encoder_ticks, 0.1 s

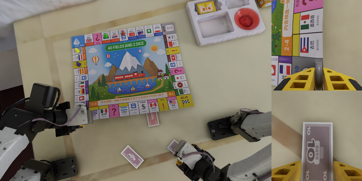R joints 127 86 37 -43 32 92, -57 -135 32, 42 30 -86, 59 -81 0, 39. L joints -29 69 37 -48 27 64, 149 187 81, -5 -47 -88, -100 9 1, 9. Camera 41 -1 813, 22 -3 -98, -24 -97 -3
3495,3026,2473,1562,2407,3093,39,1721,2828,2474,1504,2351,2773,9

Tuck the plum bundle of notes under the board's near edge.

3448,3040,2517,1537,2408,3082,35,1721,2828,2474,1504,2351,2773,4
